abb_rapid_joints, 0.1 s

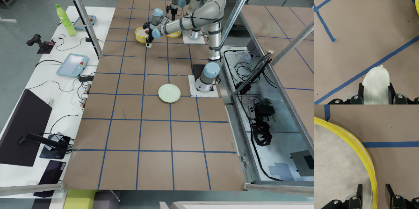R joints 26 -103 147 -135 -89 -64, 245 -563 51, 0 0 -100, 1 -100 0, 36. L joints -121 -115 -98 -43 98 2, 520 -57 122, 27 -2 -96, -52 -84 -13, 35. Camera 458 1132 1012, -3 -48 -88, -100 -1 4
T_ROB_R: MoveAbsJ [26.4,-102.9,147.5,-134.8,-89.0,-64.2], vmax, fine, tool0;
T_ROB_R: g_MoveTo 36.2;
T_ROB_L: MoveAbsJ [-121.0,-114.6,-98.3,-43.1,97.6,2.4], vmax, fine, tool0;
T_ROB_L: g_MoveTo 35.2;

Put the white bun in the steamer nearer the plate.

T_ROB_R: g_MoveTo 36.3;
T_ROB_L: MoveAbsJ [-125.7,-125.8,-79.1,-52.0,94.2,1.9], vmax, fine, tool0;
T_ROB_L: g_MoveTo 34.6;
